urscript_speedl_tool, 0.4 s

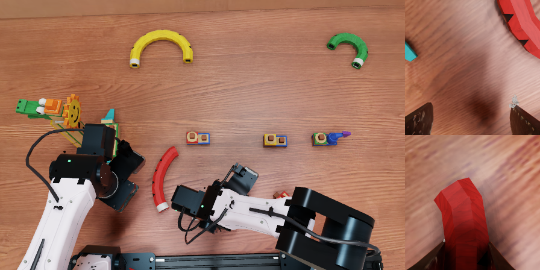R 70 892 161, 28 87 42, 83 -1 -55, 29. L -210 807 151, 3 100 5, 84 0 -54, 59. Camera 908, -1 94 34, 100 1 0

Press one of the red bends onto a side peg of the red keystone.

speedl(in_tool([0.031, -0.020, -0.061, 0.08, -0.02, 0.05]), a=5) # right
rq_move(255) # right
speedl(in_tool([0.034, 0.034, -0.006, -0.02, 0.03, 0.21]), a=5) # left
rq_move(90) # left
